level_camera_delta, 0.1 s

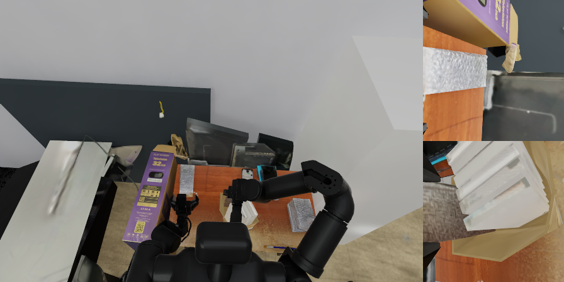R 123 1100 456, 4 94 35, -99 -1 12, 70. L -131 1250 515, -1 42 91, 100 0 1, 107. Camera 1310, 1 82 57, 100 -1 0

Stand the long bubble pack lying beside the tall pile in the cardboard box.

R503522499498500500459 L500500500500500500499
